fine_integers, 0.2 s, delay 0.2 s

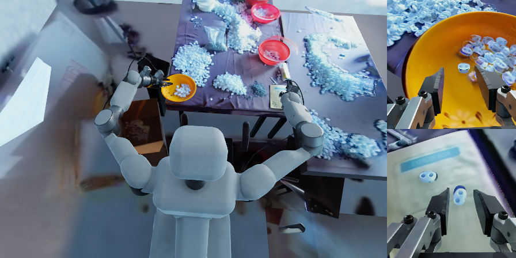R 735 -592 27, 64 -28 -72, -39 -92 1, 30. L 751 217 75, 48 -63 -62, -80 -60 -1, 35. Camera -180 2 1174, 46 2 -89, 7 -100 1
73506,-59200,2721,27156,-5512,11044,3013,75082,21702,7494,22564,-11286,11026,3461

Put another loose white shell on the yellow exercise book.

73744,-59206,8427,27140,-5548,11162,3086,75078,21713,7470,22544,-11301,11026,3542
